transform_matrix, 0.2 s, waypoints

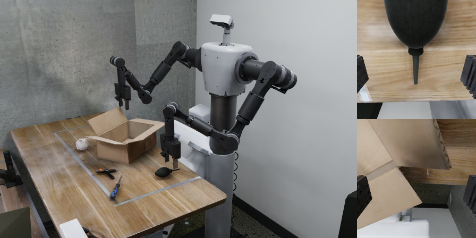R 472 -420 219, -3 0 -100, 4 -100 0, 80. L 489 163 70, -4 0 -100, -4 -100 1, 80. Camera 1328 1480 881, -52 -78 -34, -83 56 0
right matrix: 0.999 0.043 -0.027 0.472 0.043 -0.999 0.002 -0.420 -0.027 -0.003 -1.000 0.219; gripper: 0.080
left matrix: 0.998 -0.038 -0.042 0.489 -0.039 -0.999 -0.005 0.163 -0.042 0.007 -0.999 0.070; gripper: 0.080

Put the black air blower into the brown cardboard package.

right matrix: 0.999 0.043 -0.027 0.470 0.043 -0.999 0.002 -0.418 -0.027 -0.003 -1.000 0.218
left matrix: 0.998 -0.036 -0.045 0.482 -0.036 -0.999 -0.001 0.164 -0.045 0.003 -0.999 0.057
